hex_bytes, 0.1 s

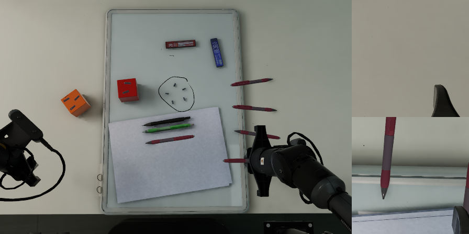R 193 780 45, -14 99 5, 1 5 -100, 9. L -343 741 44, 1 100 -1, 75 -1 -66, 40. Camera 865, 1 98 20, 100 -1 0

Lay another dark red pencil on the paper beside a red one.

7677B580D7F581D71AFFF8008008008008008009A4
